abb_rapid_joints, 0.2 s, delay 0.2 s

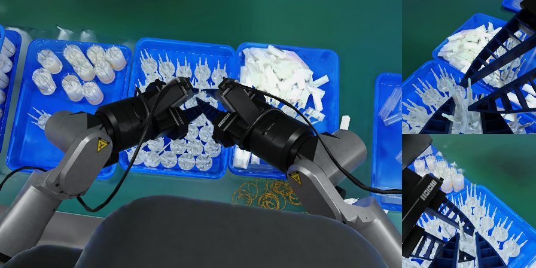R joints -11 -31 31 -114 133 -40 66, 372 17 169, 47 72 -50, 84 -55 0, 18. L joints -1 22 -18 -108 -129 -45 -47, 380 29 130, 51 -68 -53, -80 -60 0, 27. Camera 128 -7 931, 22 3 -98, 13 -99 0
T_ROB_R: MoveAbsJ [-10.8,-31.4,31.2,-113.5,133.2,-40.5,65.7], vmax, fine, tool0;
T_ROB_R: g_MoveTo 18.0;
T_ROB_L: MoveAbsJ [-1.3,22.2,-18.4,-108.3,-129.0,-45.3,-46.6], vmax, fine, tool0;
T_ROB_L: g_MoveTo 26.8;

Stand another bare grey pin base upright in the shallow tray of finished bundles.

T_ROB_R: MoveAbsJ [-10.8,-32.1,31.1,-113.9,132.2,-40.5,65.2], vmax, fine, tool0;
T_ROB_R: g_MoveTo 28.2;
T_ROB_L: MoveAbsJ [-1.4,22.2,-18.4,-108.2,-129.0,-45.4,-46.6], vmax, fine, tool0;
T_ROB_L: g_MoveTo 12.5;
